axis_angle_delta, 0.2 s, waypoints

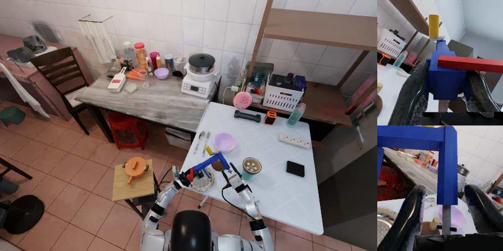R 339 -165 243, 86 50 13, 41 -81 41, 44. L 317 -18 243, 43 -78 46, -84 -15 53, 32. Camera -66 -7 1034, 65 4 -76, 4 -100 -2

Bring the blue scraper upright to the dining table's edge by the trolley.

right rotation: 0.38 -0.23 -0.89 0.1; gripper: 0.0
left position: 0.0 0.0 0.0; rotation: -0.61 -0.32 0.73 0.1; gripper: 0.0
